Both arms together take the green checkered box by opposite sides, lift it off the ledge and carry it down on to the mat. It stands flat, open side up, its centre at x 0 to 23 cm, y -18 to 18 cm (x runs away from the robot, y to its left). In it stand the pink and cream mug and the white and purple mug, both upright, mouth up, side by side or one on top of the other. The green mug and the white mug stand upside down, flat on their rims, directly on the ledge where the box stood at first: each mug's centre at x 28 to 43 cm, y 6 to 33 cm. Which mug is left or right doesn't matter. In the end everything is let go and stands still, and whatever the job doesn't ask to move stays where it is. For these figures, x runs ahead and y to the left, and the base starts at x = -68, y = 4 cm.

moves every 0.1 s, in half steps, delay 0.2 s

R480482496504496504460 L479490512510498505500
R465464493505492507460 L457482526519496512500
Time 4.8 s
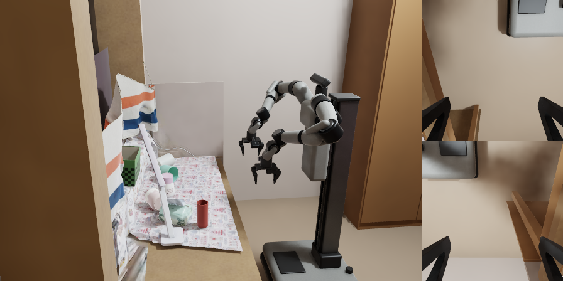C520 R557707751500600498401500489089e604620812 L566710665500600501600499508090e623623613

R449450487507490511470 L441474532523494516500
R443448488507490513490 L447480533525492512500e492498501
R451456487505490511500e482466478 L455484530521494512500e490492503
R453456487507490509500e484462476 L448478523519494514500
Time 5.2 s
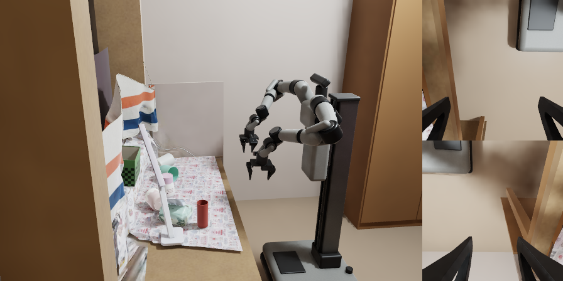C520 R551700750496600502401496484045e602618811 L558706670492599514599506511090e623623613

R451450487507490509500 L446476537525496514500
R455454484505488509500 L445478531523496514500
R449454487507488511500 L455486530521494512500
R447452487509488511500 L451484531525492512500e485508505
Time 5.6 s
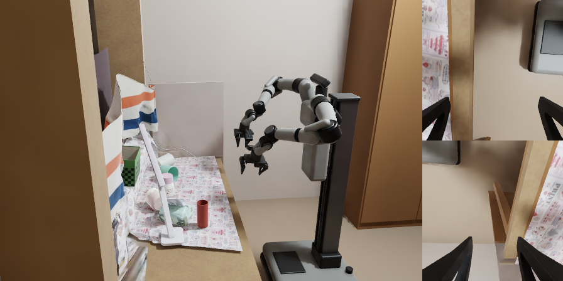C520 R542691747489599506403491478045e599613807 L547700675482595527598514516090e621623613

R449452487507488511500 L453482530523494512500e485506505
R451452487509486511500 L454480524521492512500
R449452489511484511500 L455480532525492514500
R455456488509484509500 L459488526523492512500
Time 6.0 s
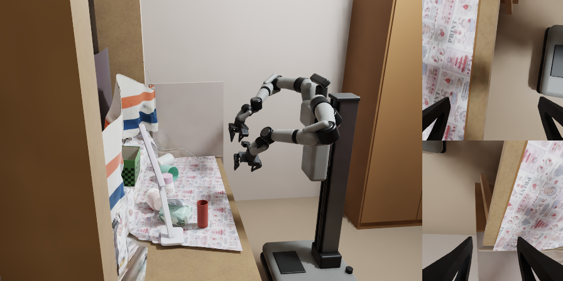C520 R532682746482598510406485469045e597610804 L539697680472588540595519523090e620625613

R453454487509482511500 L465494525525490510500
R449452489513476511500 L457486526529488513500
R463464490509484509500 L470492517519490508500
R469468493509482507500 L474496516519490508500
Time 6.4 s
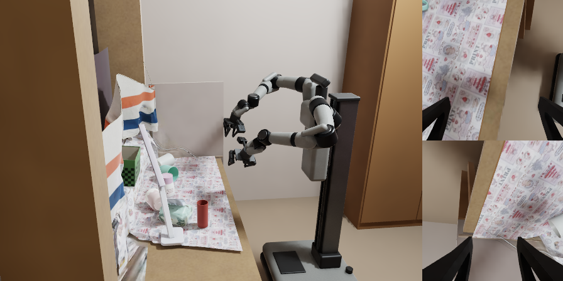C520 R523674744473595514412482457045e595607801 L530692685462577551591524532090e618628613

R467470493513476507500 L468490521527486513500
R460464494515472511500 L464492521533482515500
R467466493515472509500 L470498519533482513500
R472476495515472508500e503484492 L474500516533482511500
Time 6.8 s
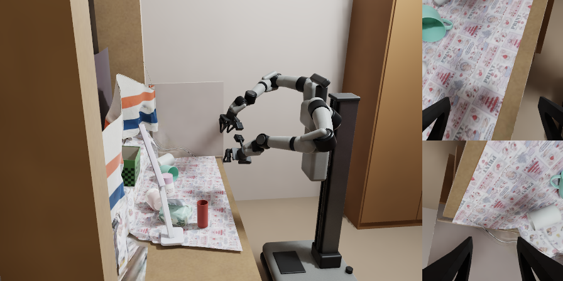C520 R516667742465592517421481442045e595605800 L524689688451564559586526543090e618633613

R474478498513472507500e505484492 L477500512533480511500
R478480496513470509500 L481502510535480511500
R480486500515470508500 L483504510535480511500
R482490502516470506500 L483506508533480509500
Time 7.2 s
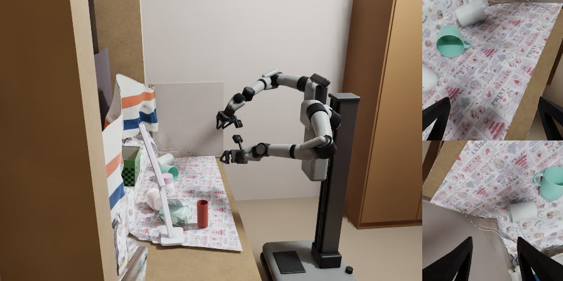C520 R511662741456588518435483426045e595603798 L519688691438544565578523559090e618641613

R482488504516472506500 L483504506531480509500
R484488502515472508500 L485502507529482509500
R484488502513474507500 L487504505524484506500
R488492503508484503500 L492504503516490504500
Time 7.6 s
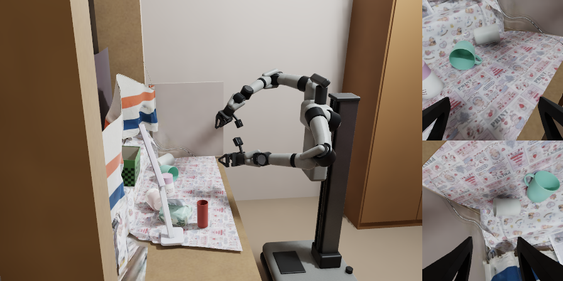C520 R508660740449584517454489412045e595602798 L516687692427525564568515572090e619650614

R487492507508488503500 L492502501512492503500
R487488505508486505500 L490500499512492503500
R488488501508484505500 L492502501512492503500
R490490501506488503500 L494502501510492503500
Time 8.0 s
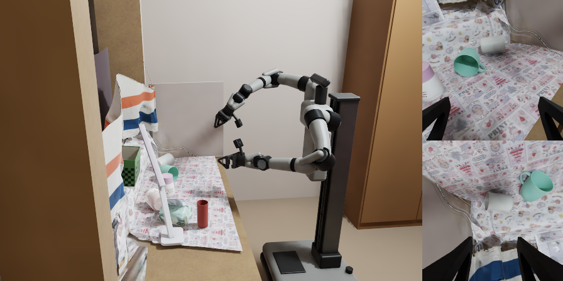C520 R506659740445582515466494406045e596601798 L515687693423516561563510577090e620656616

R490492503506488503500 L492502501510492503500
R490492501506486505500 L490502501512492503500
R492492503504492502500 L492502499508494503500
R494494503 L496504500
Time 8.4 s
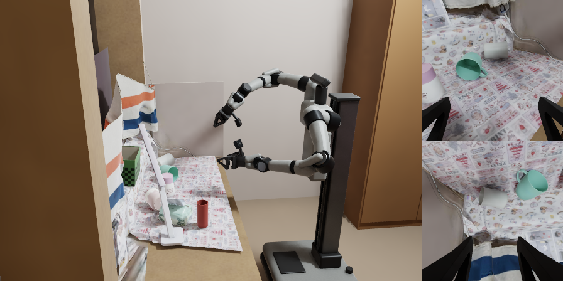C520 R505657740442580513475498403045e596601798 L514687693420510559560506580090e620659617

R496496504 Le506516505
L496502498e506516505
L502506502
L503504506
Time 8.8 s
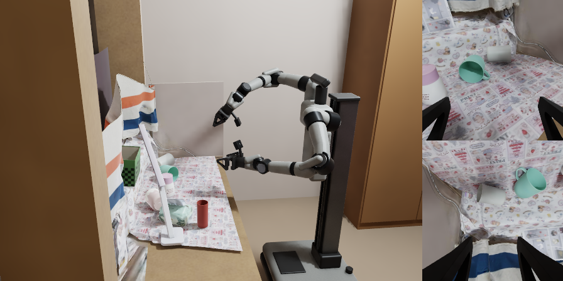C520 R504657741441579513477499403045e596600798 L512687692418508557558505581090e620661618

L501500506
L502502504
hold
hold
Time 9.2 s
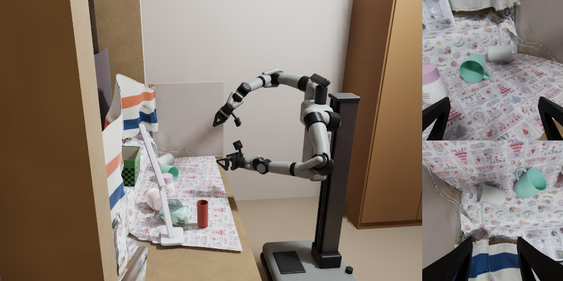C520 R504657741441579513477499403045e596600798 L512687693418508557558505582090e620662618

hold
B505500501
B510501503
B515501505
B518501505
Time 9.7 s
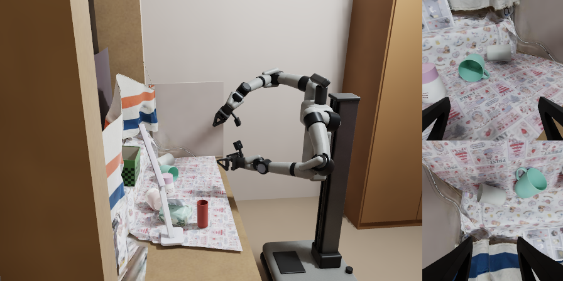C520 R503657741441579513477499403045e595600798 L513688693419508557558504581090e620662618

B519501506
B519502507
B519502507
B519502507
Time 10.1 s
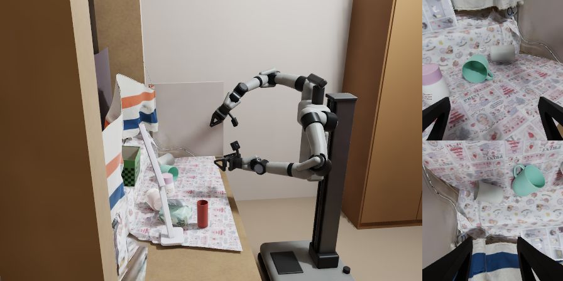C520 R499657739440579513478499402045e590600797 L509688691418508557557504582090e617662617

B519502507
B519502506
B519502506
B519502506
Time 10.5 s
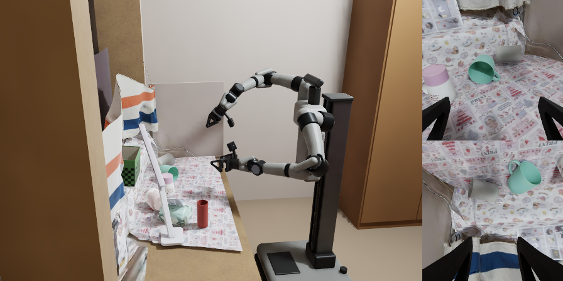C520 R494656736440579512479499402045e584600795 L504688688417508555556504583090e613662616

B519502506
B519502507
B519502507
B519502507
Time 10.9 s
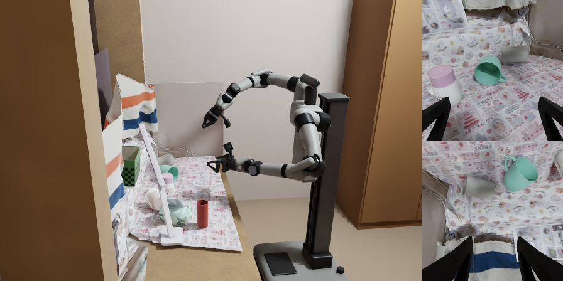C520 R488656733440579511481499402045e578600794 L499688686416508554555504584090e610662615

B519502507
B519502506
B519502506
B519502506
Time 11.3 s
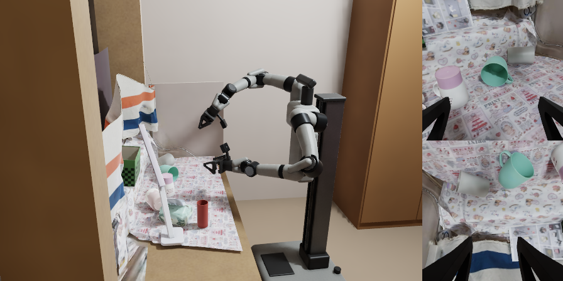C520 R483656730440579510482499402045e572600792 L495688683416508553553504584090e606662614

B519502507
B519502507
B520502507
B520502507
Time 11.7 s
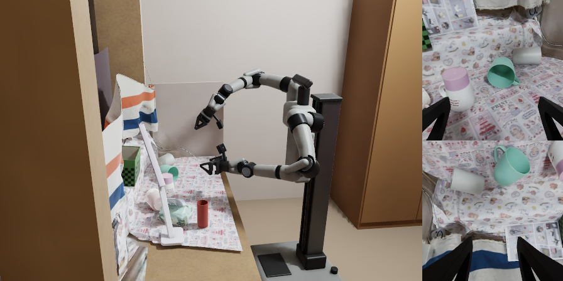C520 R478656727440579509484499401045e566600790 L491688680415508552552504585090e603662612

B520502506
B519502506
B519502506
B519502506
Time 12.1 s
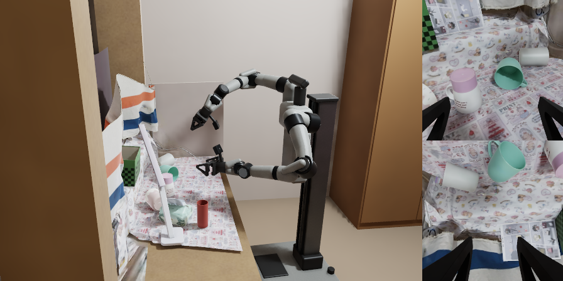C520 R473656724440579508485499401045e560600788 L486688677414508551551504586090e599662611

B519502507
B519502507
B519502507
B519502506
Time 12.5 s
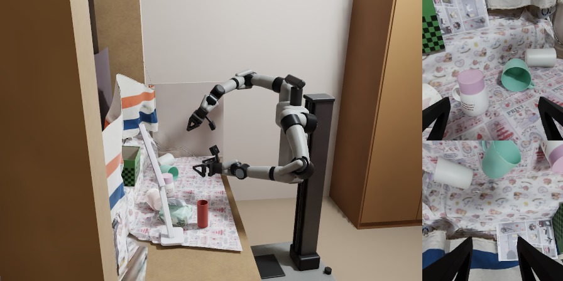C520 R468656721440579508486499401045e554600786 L482688674413508549550504587090e596662610

B519502506
B519502506
B519502507
B519502507
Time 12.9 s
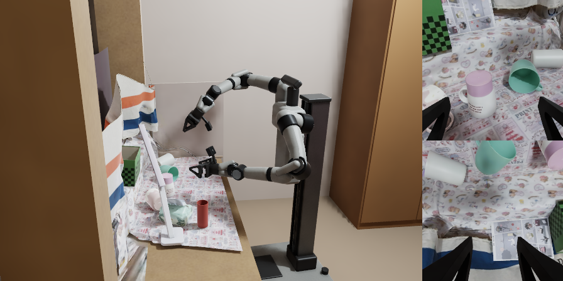C520 R463656717440579507488499401045e548600784 L477688671413508548549504587090e592662608

B519502507
B519502507
B519502506
B520502506
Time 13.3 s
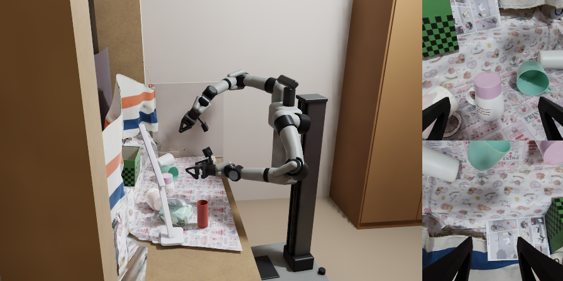C520 R458656714439579506489499401045e542600782 L473688667412508547547504588090e589662606

B520502506
B520502506
B519502507
B519502507
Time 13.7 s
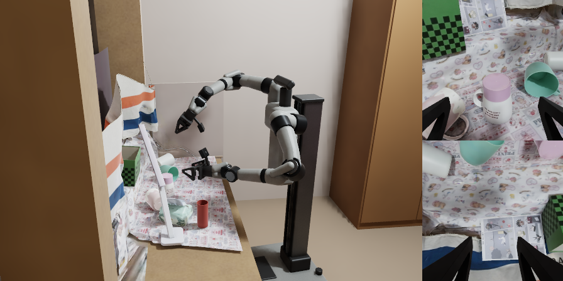C520 R453656710439579505490499400045e537600779 L469688664411508546546504589090e585662605

B519502507
B519502506
B519502506
B519502507
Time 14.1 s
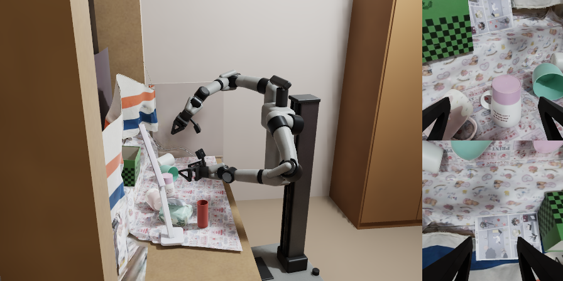C520 R448656707439579504492499400045e531600777 L465688661411508544545504589090e582662603

B519502507
B519502507
B519502506
B519502506
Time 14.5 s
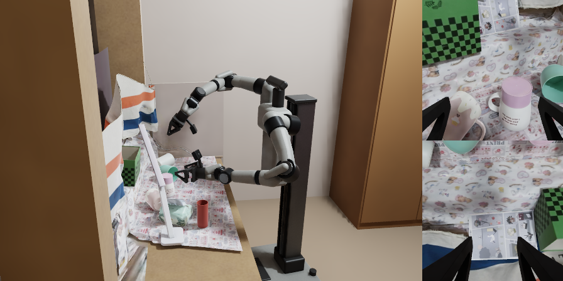C520 R443656703439579503493499400045e525600775 L460688658410508543544504590090e579662601

B520502507
B520502507
B520502507
B519502506
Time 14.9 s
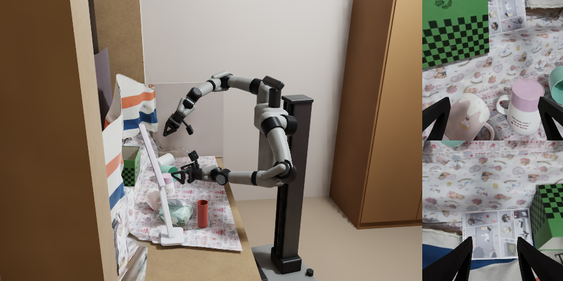C520 R439656700439579502495499400045e519600772 L456688654410508542542504590090e575662600

B519502506
B519502507
B519502507
B519502507
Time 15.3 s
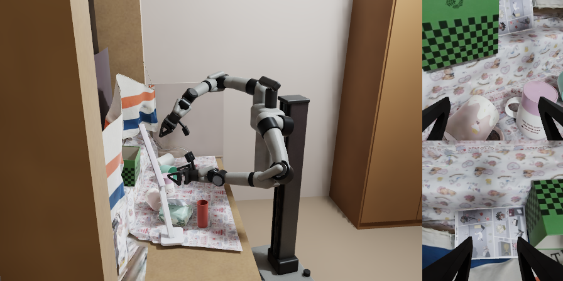C520 R434656696439579502496499400045e513600769 L452688651409508541541504591090e572662598

B519502506
B519502506
B520502506
B520502507
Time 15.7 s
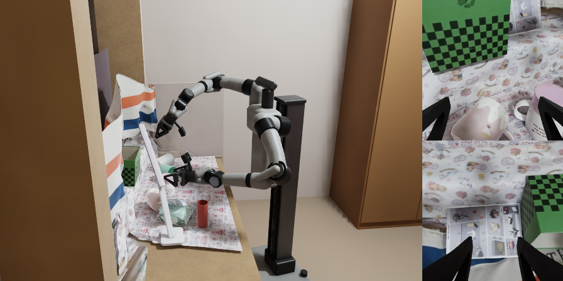C520 R429656692439579501498499400045e508600767 L448688647408508539540504592090e569662596

B520501507
B519501507
B519501507
B519502506
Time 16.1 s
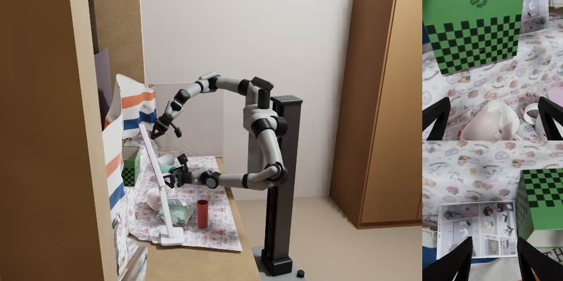C520 R425656688439579500499499400045e502600764 L444688644408508538538504592090e565662594

B519502506
B519502506
B519502506
B514502505
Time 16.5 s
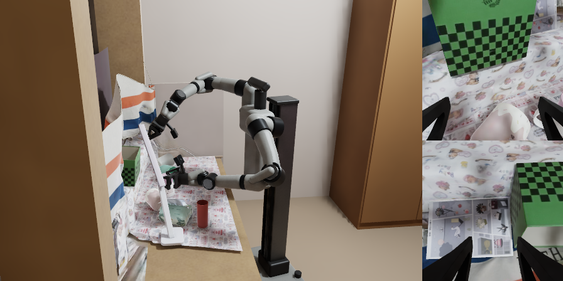C520 R420656684439579499501499400045e496600761 L440688640407508537537504593090e562662592

B510501503
B505501501
hold
hold
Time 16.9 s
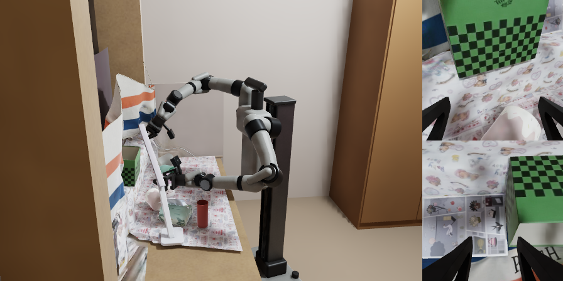C520 R417656681439579498501499400045e492600759 L437688637407508536536504593090e560663591

hold
R474506489500498500500 L473502499502498501500
R449512477 L445502500
R436516466499496502500 L429504498503496503500
R441530464503494499500 L427494502502498505500
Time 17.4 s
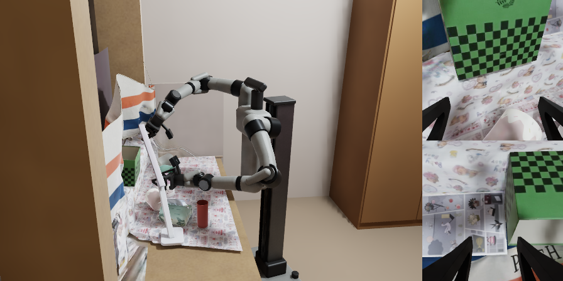C520 R413656680438579498501499400045e491601757 L434688638407508535535503593090e558664592

R461522473 L450496503
R466520477 L456496504
R461524480 L451496502e467524528
R457534485 L446496502e461524531
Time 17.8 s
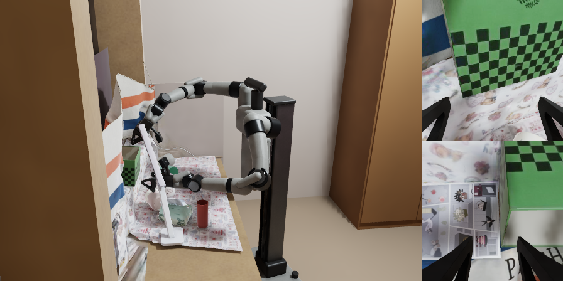C520 R402659676438579498503500400045e484606749 L423688638406506534534502594090e549670597

R468542489 L452494509
R476540491 L459502509
R479534495 L462498506
R489520496500498500460 L476492502
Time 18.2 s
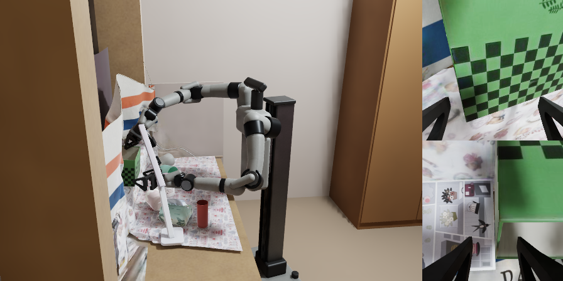C520 R394665673438579498503500400045e480611743 L413688638406506534534503594090e542673602

R499508497500498500460 L490494499
R501500498500498500470 L499502497
R501500498500498500491 L499504496
L498504506
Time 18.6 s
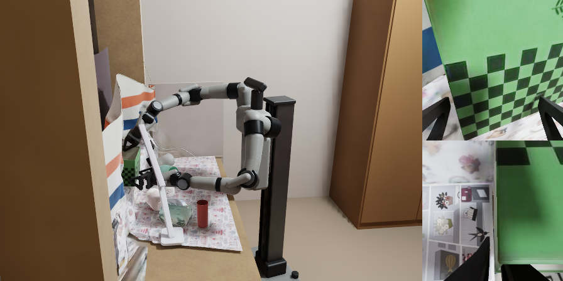C520 R392668673438579498504500400006e479613742 L409687639406505534534503594090e539673604

L498504516
L498502525
L498502529
R515488505 L516490527
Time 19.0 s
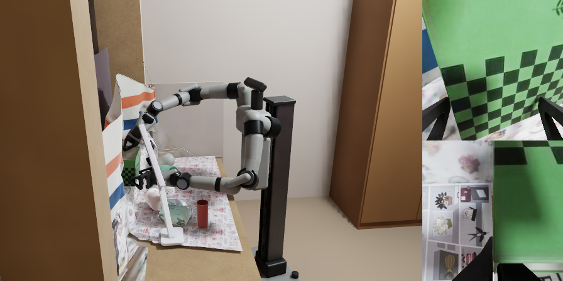C520 R392668673438579497504500400003e479613742 L409687640406505534534503594090e538674605

R528478510 L532478528
R538474512 L541468529
R537468509 L537468522e528502487
R522476504 L524482517e518506496
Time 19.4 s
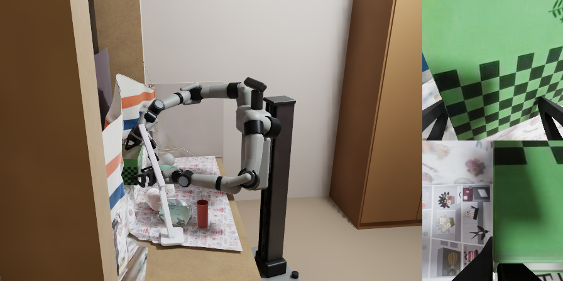C520 R395667675439579498504500400003e480611745 L412685643405506532532504595090e540674604

R510490497 L512492513
R504498495 L506500508
R504498495 L505498510
R504498495 L505496510
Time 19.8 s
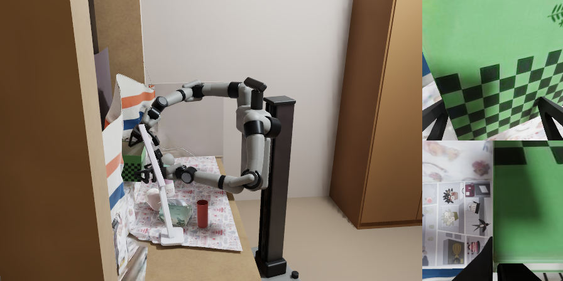C520 R399663676438579498504501400003e482609748 L415682644406506532533504594090e542674603

R504498495 L503496510
R504496495 L503496510
R501498496 L503498510
L504498508
L502498507
R529498502501502498498 L529496515502506501500
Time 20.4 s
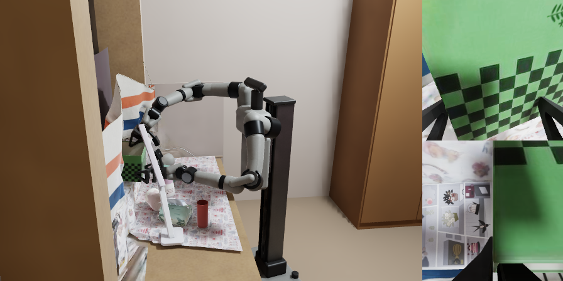C520 R399664676439579498504501400003e483608748 L415682644406506532533504594090e543673602

R557498506499504497498 L556494522502510501500
R571494508499504497498 L574494524502514501500
R573496509499504497498 L575494521503518499500
R554492502 L559494514503516499500
R555494500496504499498 L559496513503516499500e547488481
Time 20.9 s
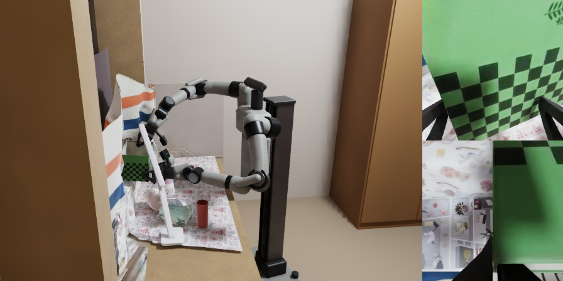C520 R410664678440580501501501400003e486606753 L426682646407507537538504593091e550672598

R566500500 L568500512503518499500e553482476
R556500499498502499498 L559500513503516499500
R555500494498502499498 L559504508501516498500
R564500493496504499498 L568502505501516498500
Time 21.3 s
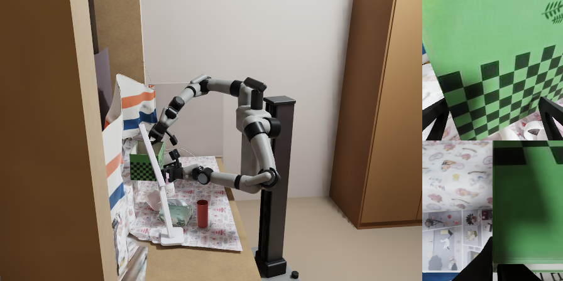C520 R422665680441581503497501400003e491602758 L438683647412509546546503589091e560667593

R561504494 L566502506503516499500
R560506492496502499498 L564504506503516499500
R565506489 L569506503502518501500
R561506490498502499498 L567508503500518500500e526436482
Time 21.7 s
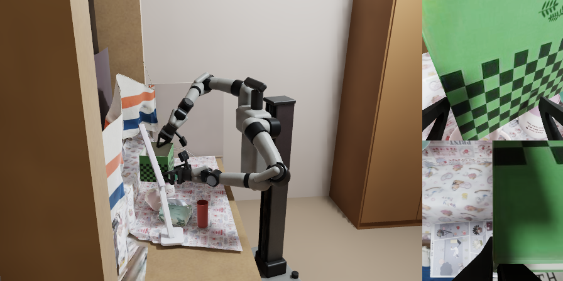C520 R434667681443582504494501400003e494601761 L449685647416511553554503584091e568659588

R560506487 L565508502501516498500e521432484
R562506486496502501498 L568508499501516498500
R558506487 L562508499500514500500
R558514491497500501498 L562514505500514500500
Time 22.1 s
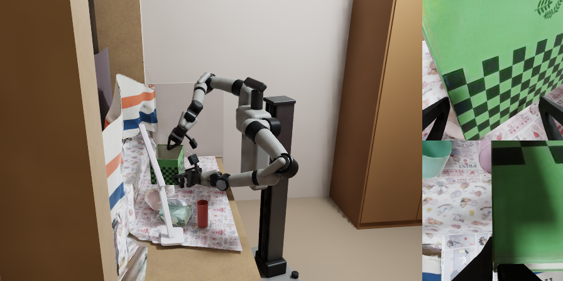C520 R449670680445584506489501401003e496600762 L464688646422512562562502578091e574647585

R561518494e508482488 L567518509500516500500
R557516495499500502498e510476484 L562518509500514500500
R549518494 L557524514500510500500
R551528499497498501498 L555532518500508500500e503490503
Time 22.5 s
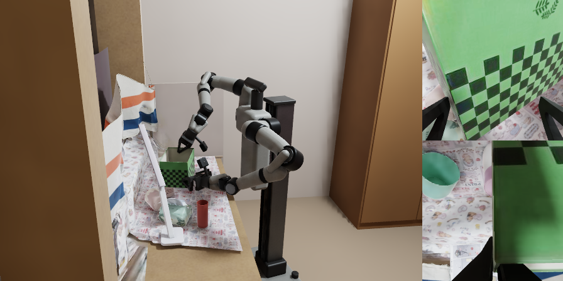C520 R460674681446584508487501401003e497599762 L474692645427513567568501574091e577641584

R542528500 L549532517502508501500e501496504
R528530504497498503498e500490483 L531534520499506504500
R520538509494498506498e499490480 L522542527498504506500
R518534509 L523540530
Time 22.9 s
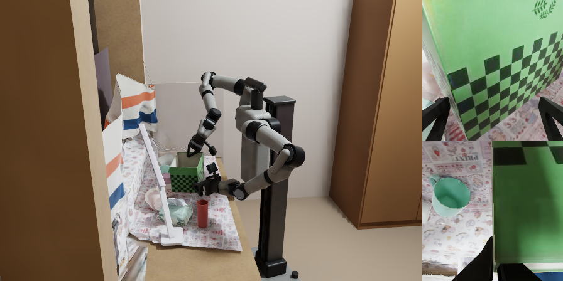C520 R470681684448585509486502401003e497598760 L485699648430514570570499571091e578639585

R509534510497496503498 L519542530
R508544513496496505498 L514550533
R506532508497496503498 L511540527
R504528501497494503498 L508536524
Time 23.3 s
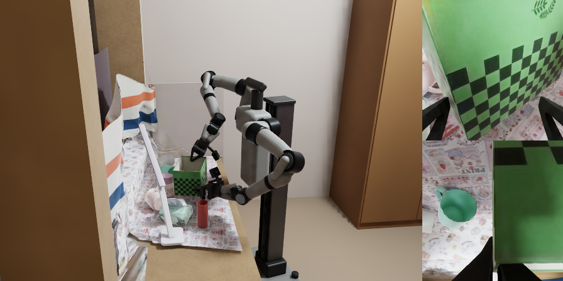C520 R474690689447585509485501401003e497597758 L488707653430514570571501570091e579646586

R501532504494494504498 L508538524
R501540504497496503498 L508546524
R499536497e476522479 L507542517
R495530485495494502498 L501538509
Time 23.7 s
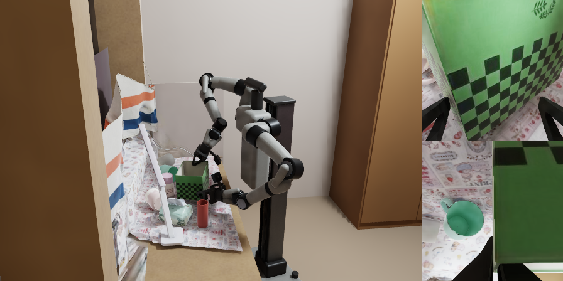C520 R476698693448585510485502401003e495600757 L490715657430513570571500571091e579655588

R495530485495494502498 L502536507
R493516483494494504498 L500522500e494514506
R495504483497494503498 L503512497e494500500
R495498483497494503498 L503506491
